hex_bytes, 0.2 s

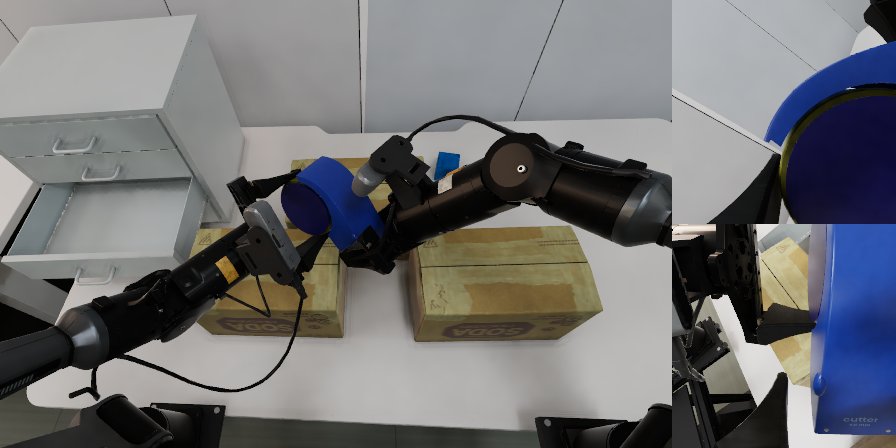R 9 426 246, -67 73 12, 50 32 80, 81. L -70 415 294, 69 15 71, 38 75 -54, 87. Camera 705, -6 84 53, 100 8 0

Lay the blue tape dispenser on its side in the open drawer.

8027F273F7FA8058002D77FE7FD7FD8047EA80B8BA
